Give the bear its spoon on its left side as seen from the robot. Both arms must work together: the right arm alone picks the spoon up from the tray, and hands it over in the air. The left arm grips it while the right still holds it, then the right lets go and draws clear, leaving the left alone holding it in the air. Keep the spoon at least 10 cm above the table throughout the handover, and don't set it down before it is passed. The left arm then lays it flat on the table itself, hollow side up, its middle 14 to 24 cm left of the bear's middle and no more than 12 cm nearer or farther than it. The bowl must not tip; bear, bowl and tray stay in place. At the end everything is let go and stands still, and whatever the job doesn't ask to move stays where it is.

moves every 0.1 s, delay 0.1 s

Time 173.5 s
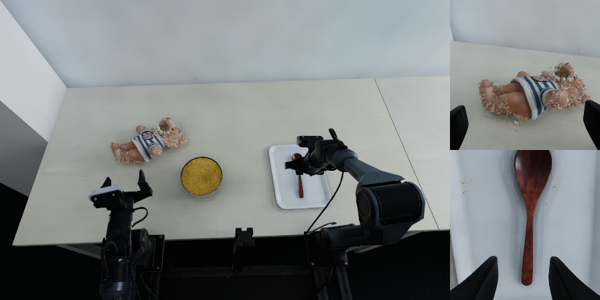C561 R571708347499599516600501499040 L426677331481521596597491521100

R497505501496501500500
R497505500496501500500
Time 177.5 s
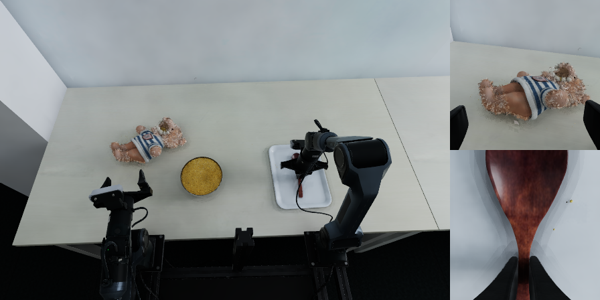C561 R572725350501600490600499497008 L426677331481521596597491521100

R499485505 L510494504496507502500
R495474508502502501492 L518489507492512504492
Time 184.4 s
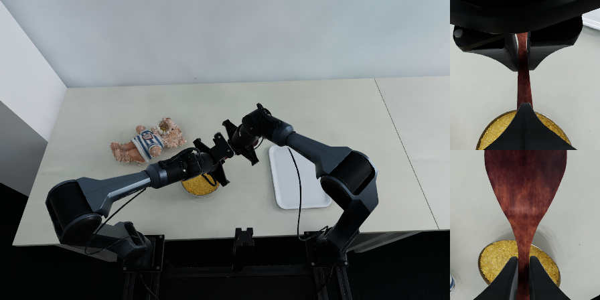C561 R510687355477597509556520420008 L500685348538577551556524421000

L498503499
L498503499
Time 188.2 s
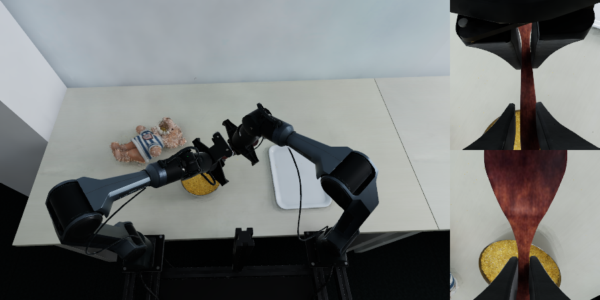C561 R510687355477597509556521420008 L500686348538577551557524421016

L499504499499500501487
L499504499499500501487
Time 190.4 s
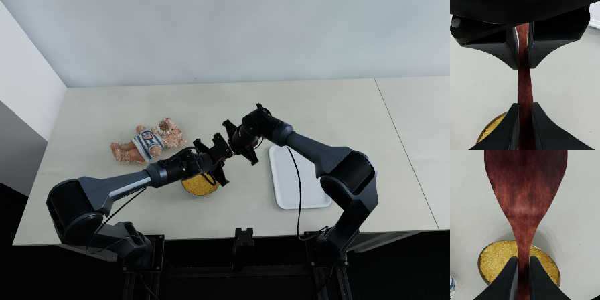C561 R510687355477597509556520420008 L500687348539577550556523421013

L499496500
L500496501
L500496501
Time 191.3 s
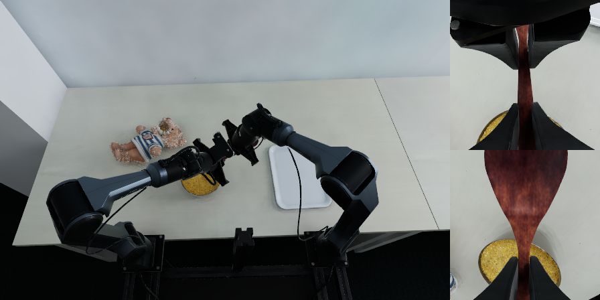C561 R510687355477597509556521420008 L500686348538578550556524421013

R500501501500500500540
R500501501500500500532
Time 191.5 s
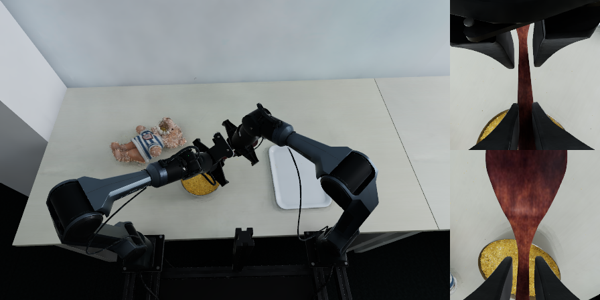C561 R510687355477597509557521420027 L499687348537578550556524421013

R500501500500501500513 L502497501
L503497501
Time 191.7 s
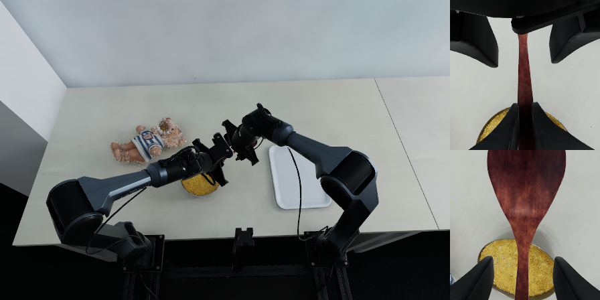C561 R510687355477597509557521421048 L499687348537579550556524421013

L503498500
L503498500
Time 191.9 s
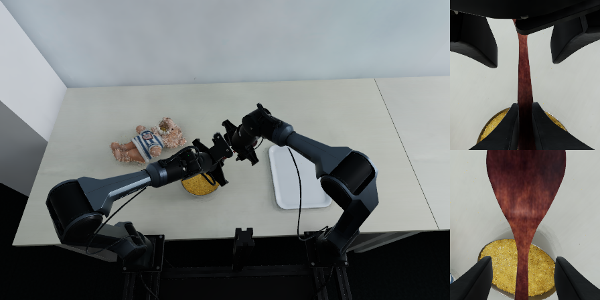C561 R510687355477597509557521421049 L499687348537578550556524421013

L502498501
R500499501 L502499501
R500498501
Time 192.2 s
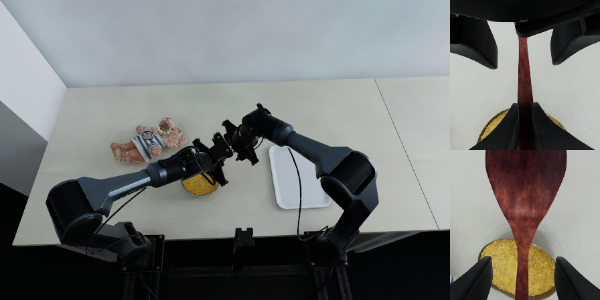C561 R510687355477597509557521420049 L500686348537578550556524421013

R505491502501500502500
R510485503502500503500
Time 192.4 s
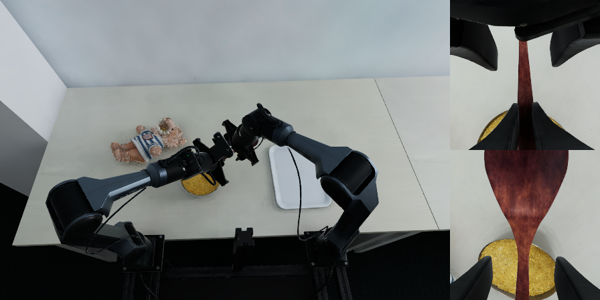C561 R510687355477597509557521420049 L500686348538578550556524421013

R517475504504500504500
R524468504505500505500
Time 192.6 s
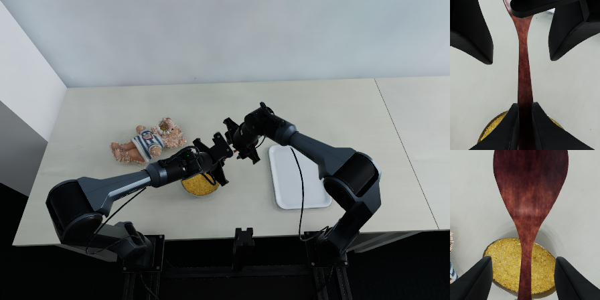C561 R511684356475596511556524421049 L500686348538578550556524421013

R528464502506500506500
R530461500506500506500
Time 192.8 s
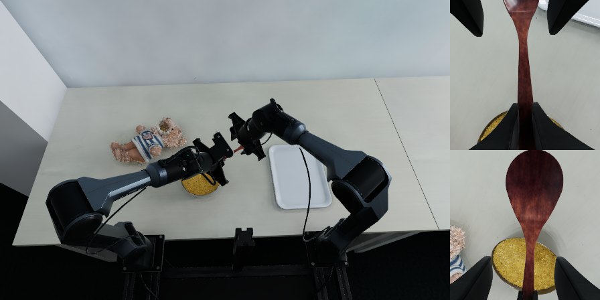C561 R515678357472595515555529422049 L500686348538578550556524421013

R530461497506499506500
R531462495507499506500
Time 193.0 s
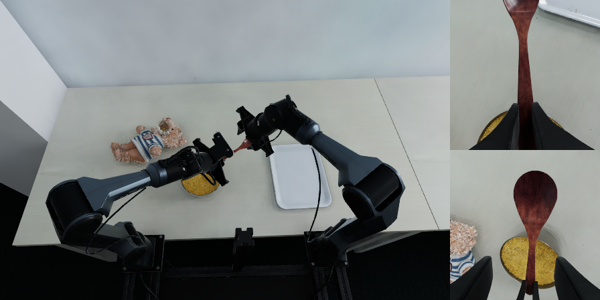C561 R519671358468593520553535423049 L500686348538578550556524421013

R527468493506499505500
R522473492505499504500
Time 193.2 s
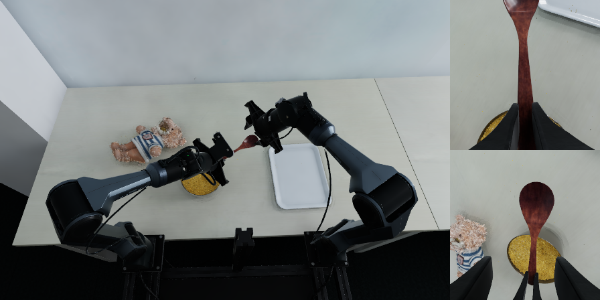C561 R524664358465590525552540425049 L500686348538578550556524421013

R513485493502499502500
R506494495
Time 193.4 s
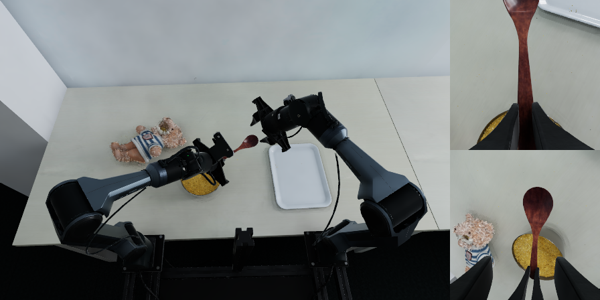C561 R528660358463589528551544426049 L500686348538578550556524421013

R502501497
R501502497
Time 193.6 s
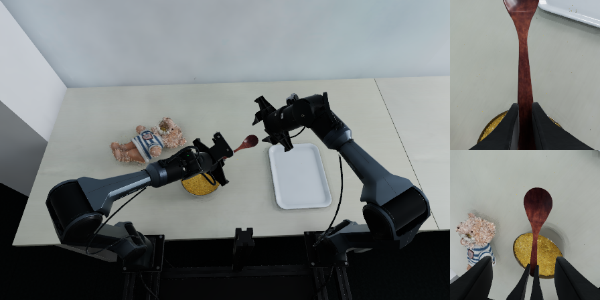C561 R529658357463588528551545427049 L500686348538578550556524421013

R501502498
R501502498
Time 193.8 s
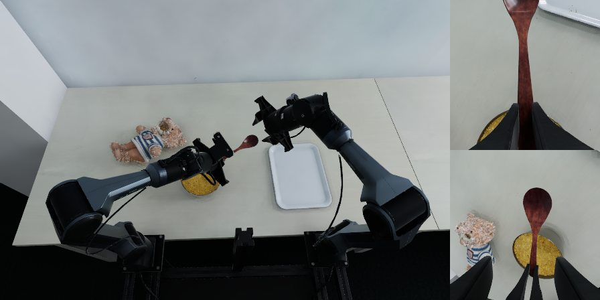C561 R529659357463588528551545427049 L500686348538578550556524421013

R500501498
hold
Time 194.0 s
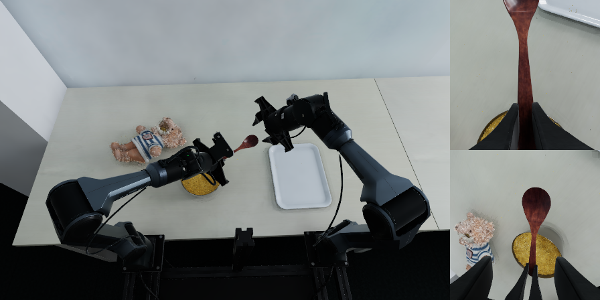C561 R529659357463589527551544427049 L500686348538578550556524421013

hold
hold
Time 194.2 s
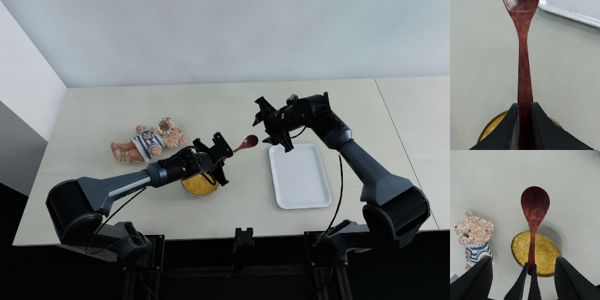C561 R529659357463589527551544426049 L500686348538578550556524421013

hold
L491499508501496500490
L482498516501492500490
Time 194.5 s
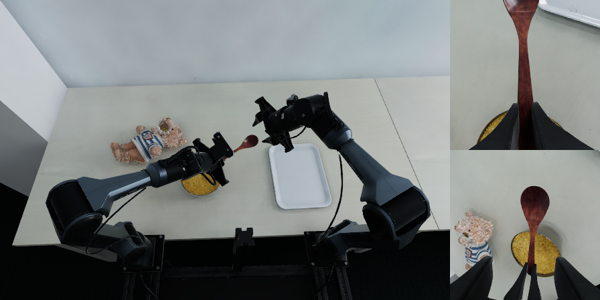C561 R529659357462589527551544426049 L500686348538578550557524421013

L472498523501488500490
L466497525500487500490
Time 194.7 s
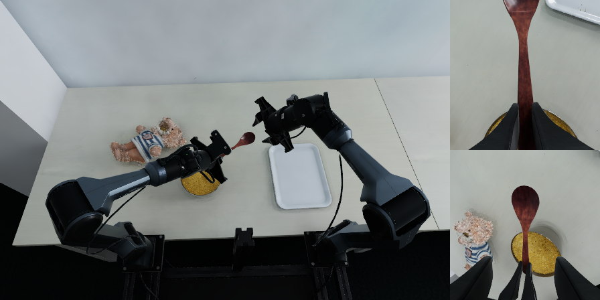C561 R529659357462589527551544426049 L497686351535577553560524424013

L469497522500488500490
L467497520500488500490
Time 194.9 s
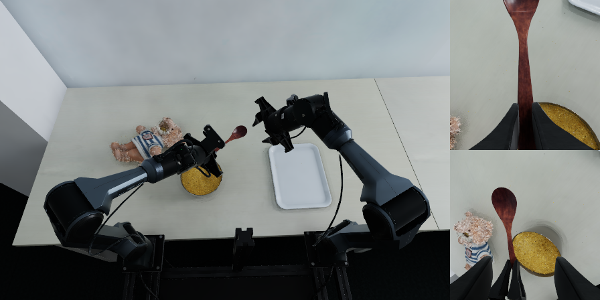C561 R529659357462589527551544426049 L491686356531577556566524429013

L465497519500488500490
L463497519501487500490
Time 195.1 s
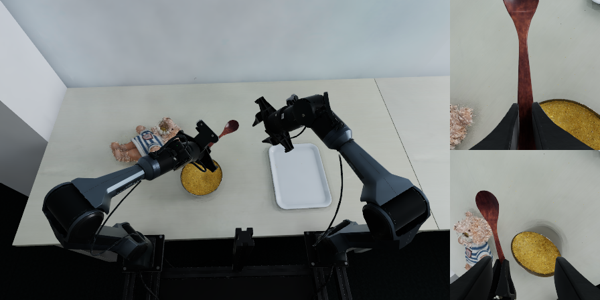C561 R529659357462589527551544426049 L486685359527577558571525434013

L460498518500487501490
L459499516500487500490
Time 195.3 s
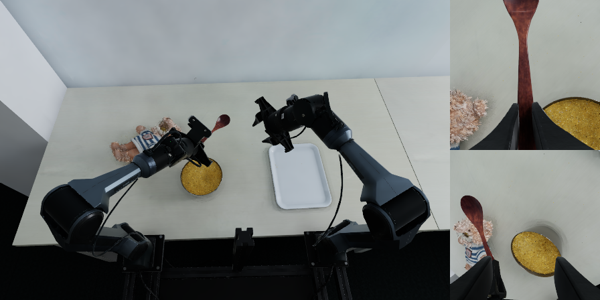C561 R529659357462589527551544426049 L480684363523576561576525440013

L459499514500487501490
L459500512500487501490
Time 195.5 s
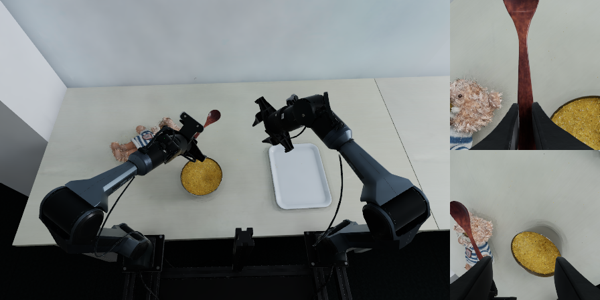C561 R529659357462589527551544426049 L473684366518576563581525447013

L458500510500487500490
L458501509500487500490
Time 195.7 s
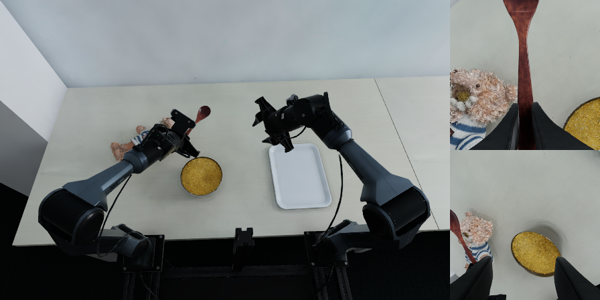C561 R529659357462589527551544426049 L466684369513576564584526453013

L457501507500487500490
L457500506500487500490
